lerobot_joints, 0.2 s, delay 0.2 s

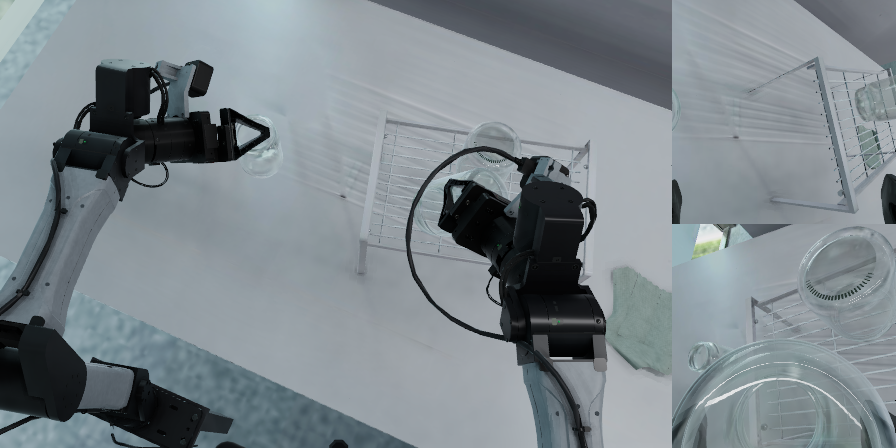R joints 23 90 94 -43 -11 32, 402 -80 320, 63 46 -62, 12 -85 -51, 75. L joints 13 86 74 -37 43 -18, 398 255 254, 62 -56 -56, -3 -72 69, 98. Camera 64 -31 1069, 30 13 -94, 38 -92 0
{"right_j1.pos": 22.7, "right_j2.pos": 90.5, "right_j3.pos": 93.9, "right_j4.pos": -42.9, "right_j5.pos": -10.5, "right_j6.pos": 32.0, "right_grip.pos": 77, "left_j1.pos": 12.9, "left_j2.pos": 86.0, "left_j3.pos": 73.9, "left_j4.pos": -37.3, "left_j5.pos": 42.8, "left_j6.pos": -18.0, "left_grip.pos": 100}

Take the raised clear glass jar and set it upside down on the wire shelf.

{"right_j1.pos": 15.7, "right_j2.pos": 97.7, "right_j3.pos": 100.7, "right_j4.pos": -52.4, "right_j5.pos": 3.7, "right_j6.pos": 8.8, "right_grip.pos": 55, "left_j1.pos": 3.9, "left_j2.pos": 90.4, "left_j3.pos": 70.9, "left_j4.pos": -31.3, "left_j5.pos": 9.6, "left_j6.pos": -5.3, "left_grip.pos": 100}
